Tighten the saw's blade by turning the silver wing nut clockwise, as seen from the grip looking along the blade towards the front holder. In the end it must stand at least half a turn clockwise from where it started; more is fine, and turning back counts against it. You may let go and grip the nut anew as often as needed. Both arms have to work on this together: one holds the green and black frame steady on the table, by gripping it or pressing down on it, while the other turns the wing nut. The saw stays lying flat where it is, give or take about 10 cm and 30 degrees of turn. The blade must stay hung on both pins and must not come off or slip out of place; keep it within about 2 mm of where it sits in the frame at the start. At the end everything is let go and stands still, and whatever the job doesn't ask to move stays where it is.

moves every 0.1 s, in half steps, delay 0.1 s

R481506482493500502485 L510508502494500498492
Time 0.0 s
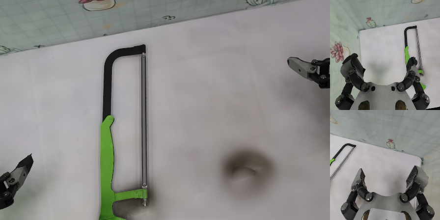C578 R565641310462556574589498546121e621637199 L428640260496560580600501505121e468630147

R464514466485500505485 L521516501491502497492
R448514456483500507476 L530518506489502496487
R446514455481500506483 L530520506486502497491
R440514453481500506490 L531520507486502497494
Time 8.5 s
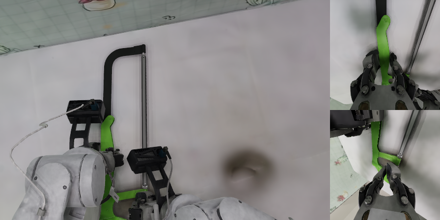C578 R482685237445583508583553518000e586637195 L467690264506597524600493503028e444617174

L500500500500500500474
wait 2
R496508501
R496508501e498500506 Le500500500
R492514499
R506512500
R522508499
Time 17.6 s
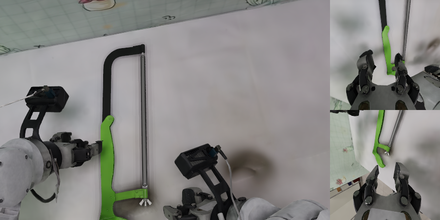C578 R502669238435575511574559533043e607638187 L459674267531591526595469494056e434608172

hold
hold
hold
hold
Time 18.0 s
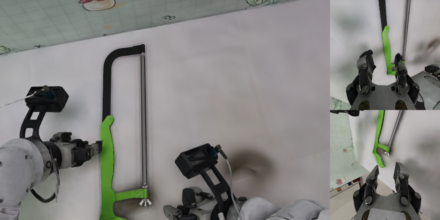C578 R502669238435575512574559533043e607638187 L459674267531591526595469494056e434608172

hold
hold
hold
hold
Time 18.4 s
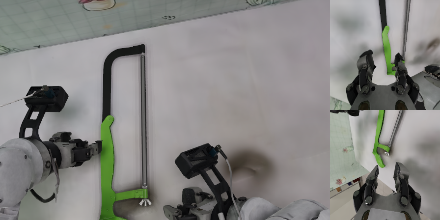C578 R502669238435575512574559533043e607638187 L459673267531591526595469494056e434607172

hold
hold
hold
hold
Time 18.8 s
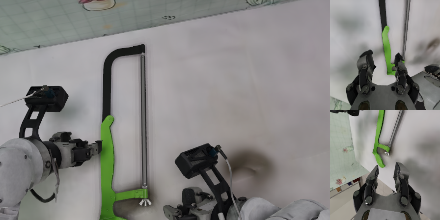C578 R502669238435575512574559533043e607638187 L459673267531591526595469494056e434607172

done
